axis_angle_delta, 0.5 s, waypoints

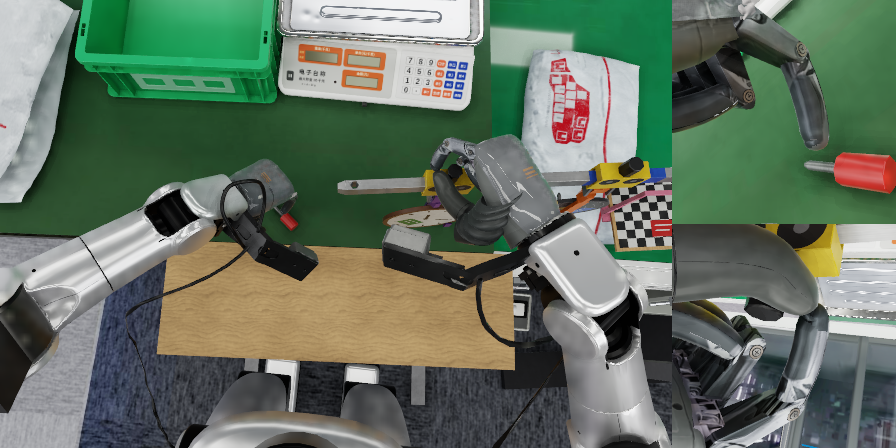R 396 -114 331, 35 39 -85, 90 12 42, 0, tips 59 148 87, 64 132 127, 26 100 80, 22 99 84, 8 124 87. L 387 96 45, -7 6 -100, -76 64 9, 37, tips 42 -129 119, 23 -143 148, -11 -109 87, -17 -112 85, -26 -133 88. Camera 209 -22 908, 20 2 -98, 9 -100 0

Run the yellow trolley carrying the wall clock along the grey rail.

right position: 0.5 -4.1 -0.1; rotation: -0.70 -0.44 -0.57 0.5; thumb: 0.0 0.0 0.0; index: 0.0 0.0 0.0; ring: 0.0 0.0 0.0
left position: 0.0 0.0 0.0; gripper: 4.1; thumb: 0.0 0.0 0.0; index: 0.0 0.0 0.0; middle: 0.0 0.0 0.0
